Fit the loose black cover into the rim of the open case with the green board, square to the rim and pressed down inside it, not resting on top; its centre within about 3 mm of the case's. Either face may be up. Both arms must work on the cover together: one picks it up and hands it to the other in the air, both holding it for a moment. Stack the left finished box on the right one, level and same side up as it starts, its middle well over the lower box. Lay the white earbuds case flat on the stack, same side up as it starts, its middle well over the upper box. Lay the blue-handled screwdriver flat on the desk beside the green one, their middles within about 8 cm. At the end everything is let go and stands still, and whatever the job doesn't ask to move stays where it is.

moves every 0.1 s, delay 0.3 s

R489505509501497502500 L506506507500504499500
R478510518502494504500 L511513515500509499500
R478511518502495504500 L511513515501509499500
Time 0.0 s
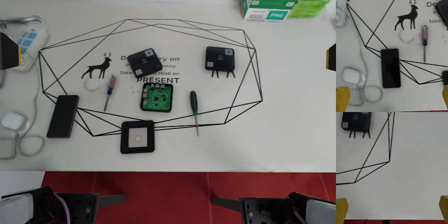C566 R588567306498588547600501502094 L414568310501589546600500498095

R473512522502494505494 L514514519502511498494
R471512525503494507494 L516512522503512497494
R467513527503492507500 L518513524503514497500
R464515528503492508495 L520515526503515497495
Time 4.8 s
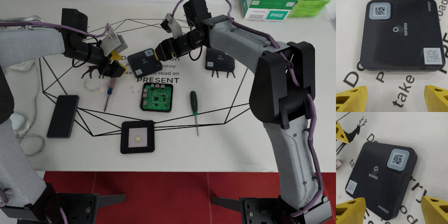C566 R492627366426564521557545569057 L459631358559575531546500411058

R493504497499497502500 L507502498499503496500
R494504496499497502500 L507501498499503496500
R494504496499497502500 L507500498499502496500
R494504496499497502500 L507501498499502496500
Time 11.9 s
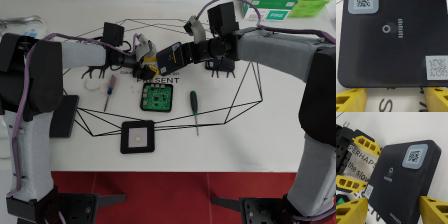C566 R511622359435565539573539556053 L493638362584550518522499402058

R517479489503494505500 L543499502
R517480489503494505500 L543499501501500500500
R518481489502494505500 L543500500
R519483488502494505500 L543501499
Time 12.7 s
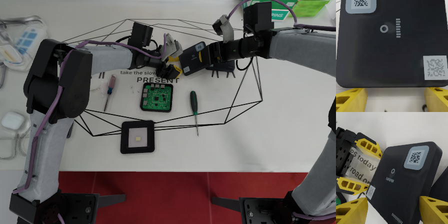C566 R533621359436564541574539554053 L515638362585550516519499402058

R500515496498496504500 L503505502499497502500
R502514496497497503500 L501505502499497502500
R503511496498498503500 L500506502499496502500
R502509497498499502500 L500506502499496502500
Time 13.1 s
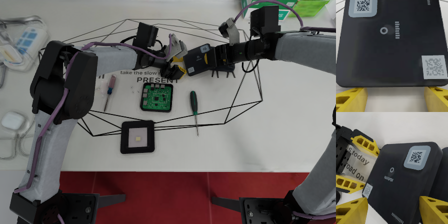C566 R537624359435564541574540555053 L518638361585550515518499402058

R504507498 L499506502499497502500
R506505499 L499506501499497502500
R508503500499499501500 L498506501499497502500
R509501501 L497506501499497502500
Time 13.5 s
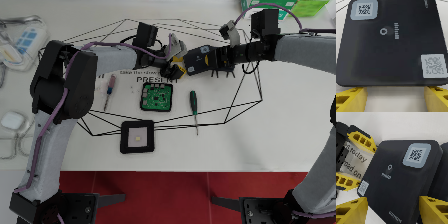C566 R538625359433563540572542556052 L518638361585550515519498402058

R509500502500500500500 L497506500498497502500
R508498503 L497506500498497502500
R506496505 L497506500499497502500
R505496504 L497506500499497502500
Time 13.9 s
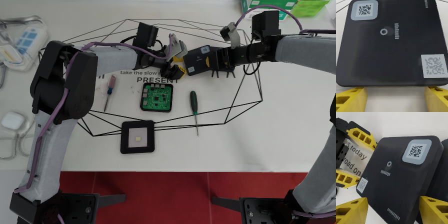C566 R538626358432563538571543556052 L518638361585550515519498402058

R504496504 L497506500498497502500
R505496505 L497506500499497502500
R505496505 L497506500498497502500
R504496505 L497506500498497502500
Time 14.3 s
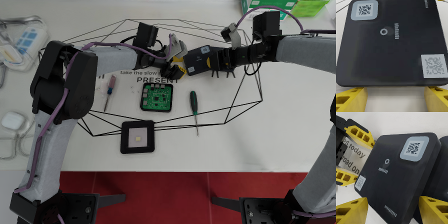C566 R539627358432563537571542556052 L518638361585550515519498402058

R504495505 L497506500499497502500
R504495505 L497506500499497502500
R505496505 L497506500498497502500
R505495505 L497506500498497502500
R504495505 L497506500498497502500
R504495505 L497506500499497502500
R519498509503501498483 L497507500499497502500
R533501513505501496483 L498508500499497502500
R543503516507501494491 L498509500499496502500
R548504518509501493481 L498509500499496502500
R546504517510499492481 L497509500499496503500
R544503518511498491490 L497509499499497503500
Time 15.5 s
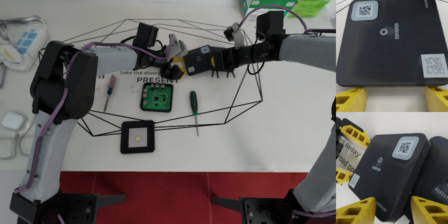C566 R544627359434564539572540557036 L518638361585550516519499402058

R531501514508498493500 L497509499499497503500
R532501514509498493490 L497509499499497503500
R535501515510499493490 L497509499499497503500
R530501513508499494495 L497509499499497503500
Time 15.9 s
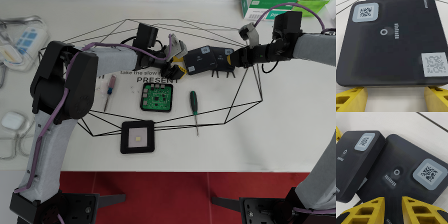C566 R558629364438565545575530559017 L518638362586549516519499402058

R523500511506500495500 L497509499499497503500
R515497509505500497500 L497509499499497504500
R505505505504500498500 L499507504499500503500
R499515501 L502504509500504502500
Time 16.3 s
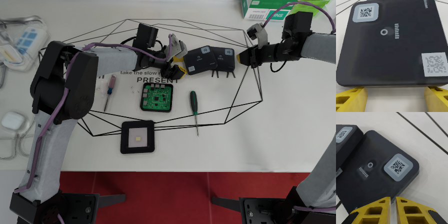C566 R567631367441565548575522562005 L518638362586548516520499402058

R497521501501501498500 L505504508500503503500
R495524500 L506504505499502502500
R495520503 L506504500500501502500
R496516503 L510503501
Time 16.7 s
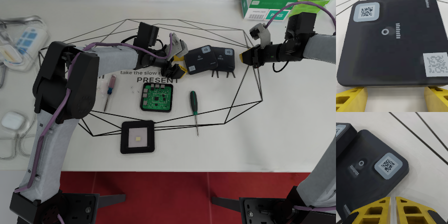C566 R568632367442564550575519563005 L519638363586549516518499402058

R498511504501502498500 L513502502502499500500
R497508504 L515502503
R497507503 L517501505502497499500
R497506501 L519499507502496498500
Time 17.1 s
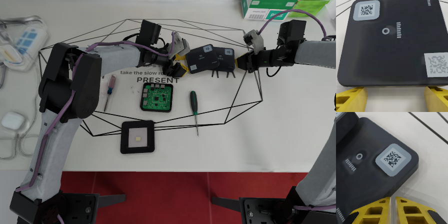C566 R566638367442565549574518564005 L520638364586550514517499401058

R497506501 L521495506502496493500
R498506500 L522491505502496488500
R498506500 L526483509503495486500
R498506500 L527477512505494485500
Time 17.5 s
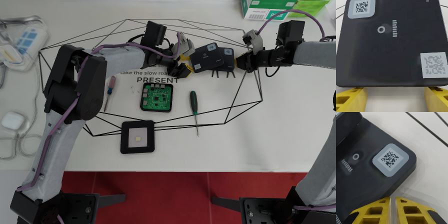C566 R566638368443565550575517564005 L525638363586549515518499402058

R498506500 L522477512506495488500
R498506500 L519480513505495492500
R498506500 L518483514505495495500
R499506499 L518484515505494496500
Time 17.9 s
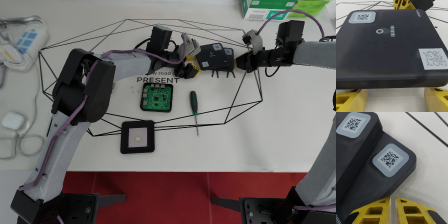C566 R566638368443565550575517564005 L532637363589541518521496402058

R499506499 L518485514505495497500
R501502499 L511486512505496497500
R501499498 L506484512505496497500
R502496497499501501500 L502484511504497497500
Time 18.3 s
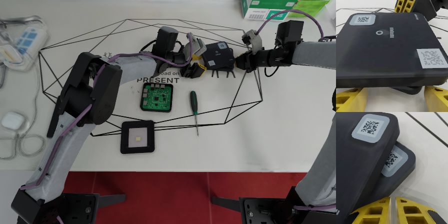C566 R565638368443565551575516564005 L537637364590539520524495403058

R503494497 L501485511504496497500
R504495499500501501500 L498484510504497497500
R505496501501500501500 L495484509504498496500
R505496501 L495484509504498496500
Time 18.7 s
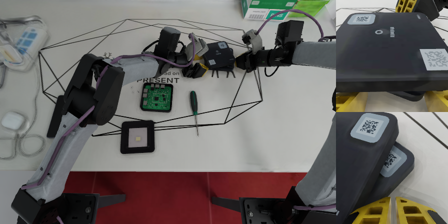C566 R566638369443565551576516564004 L538637365590539521525495403058

R505496501 L497483508504498496500
R503496501 L498484506503498497500
R503496501 L498484506503499497500
R503496501 L498484506503499497500
R502496501 L498484506503499497500
R503496501 L498484507503498497500
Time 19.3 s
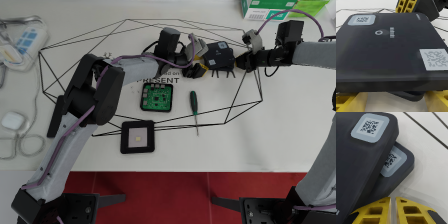C566 R566638369443565551575516564004 L538637365590538522525496403058

R503497501 L498484506503498497500
R502497501 L498483506503499497500
R503497501 L498484506502499497500
R502497501 L498484506502499498500
R502497501 L498484506502498498500
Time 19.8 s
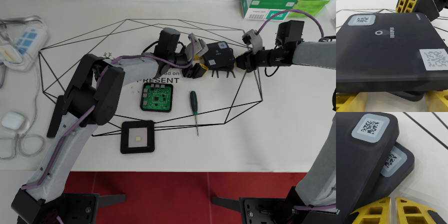C566 R566638369443564551575516564004 L538637365590538522525496403058

R502497501 L498483506502499498500
R503497501 L498484506502499498500
R508484493 L489476505504499497500
R513472486 L480467503506499496500
R518461481 L470459499505499497500
R520448480 L464450499505499497500
R517436482504500500500 L465433501506499497500
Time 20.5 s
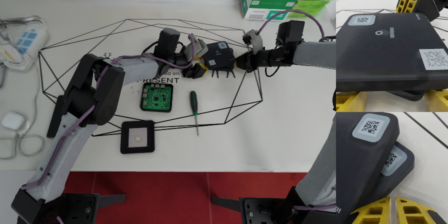C566 R566638368443564550575517564004 L537637364590538522525496403058

R513431480503500500500 L469418500507500496500
R507449484 L481428501507501496500
R493462479498499503500 L480439493502499497500
R481473474494499506500 L476455485496497499500
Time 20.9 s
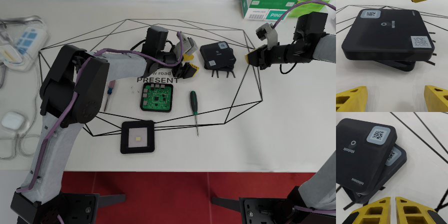C566 R572626363443564552576517563004 L527632362589540523528493404058

R475477468491500508500 L470465480491495501500
R468477464489501509507 L466464480489492501500
R465476464489501510507 L465462480489491501500
R469478468490502509500 L468467482490491500500
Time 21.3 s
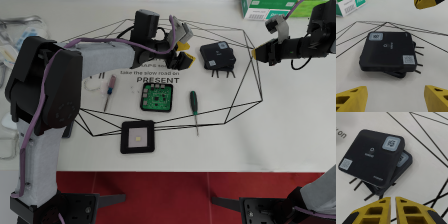C566 R571617358441564550575520563004 L521618359589540523529492405058

R470481468489503509505 L469473482489490501494
R469484468488503508505 L468480480487489501494
R471485470489503508500 L470483481488490502500
R469486469489503508505 L470482481488490502500
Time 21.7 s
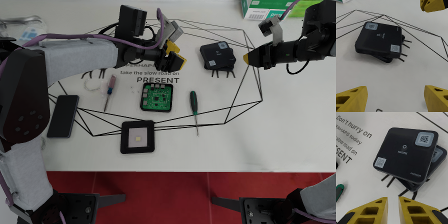C566 R561612348436564543573532561012 L512612351586545523535480408057

R469486468488503508505 L470482480488489502500
R472487471489503507500 L471484481489490501500
R470486471489503507505 L470486479488489501500
R469487470488503507505 L470487478487489502500
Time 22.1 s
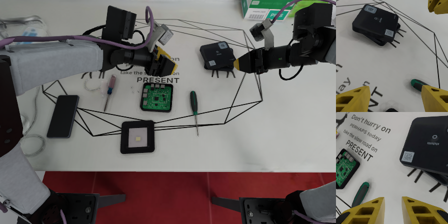C566 R551610340432564536571544555018 L504611343583551521542467416052

R472488472490503506500 L472489479489489502500
R470488472489503506506 L472488478488489502500
R470489471489504506506 L470490476487488502500
R474489475490504505500 L473491479489489502500
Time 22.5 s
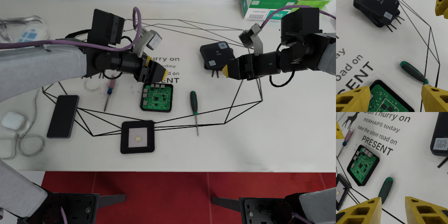C566 R541609331428563529568555549024 L497611334580557520550456426052

R473490474490504505505 L472492477488489502494
R473490475490505504505 L472492476487489502494
R475492477491505503500 L473493477488490502500
R474492476490505503505 L473493476488489502500
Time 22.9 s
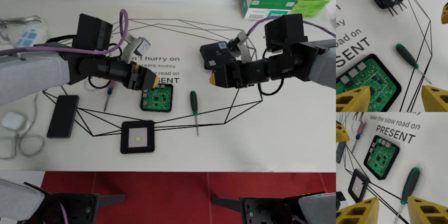C566 R531608322425563521565564541030 L489610326577562518557447438051

R474493477490506503505 L472495473487489502500
R477495478491506502500 L474496474487490502500
R475496477491505502505 L474497473487489502500
R474497478490506502505 L474498472486489501500
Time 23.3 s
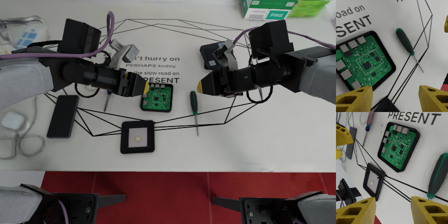C566 R522608314423562513563571532037 L482610318574565516563440451047

R476497481492506501500 L475499472487490501500
R476504482491506500505 L476500473487490501500
R477510484490506499505 L478501473487491501500
R476517483488506498500 L478502471486491500500
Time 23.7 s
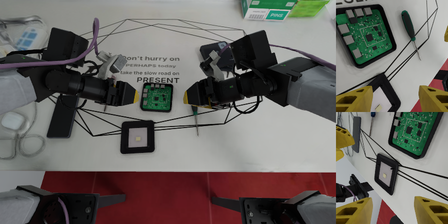C566 R512609304422562505562576522043 L475611309571569512568435467047

R484514491492506498500 L484500479490493500500
R483518491493506498500 L483504476489493500494
R481518490494506499500 L481509472488492500494
R480516490495505499500 L481509472488492500500
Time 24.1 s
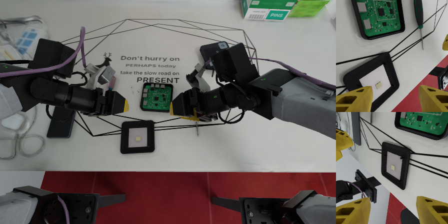C566 R504612297422563498562578511047 L469613302569572509572433482047

R480520492496505499505 L483515475489492499500
R482520498498506499505 L487518482492493498500
R486518501499505500500 L489517486495494498500
R490515503501505500500 L494514493497496498500
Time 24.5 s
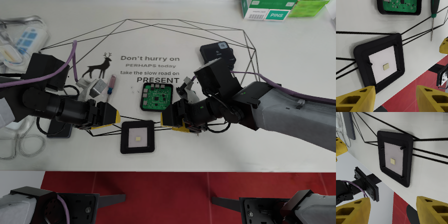C566 R498618291423563493563577503048 L463618294567574505574433496042

R494511506503504500500 L498510500
R495509507503504500500 L499510502500498498500
R496508506503503500500 L499511502
R497508505503503500500 L499509502499498498500
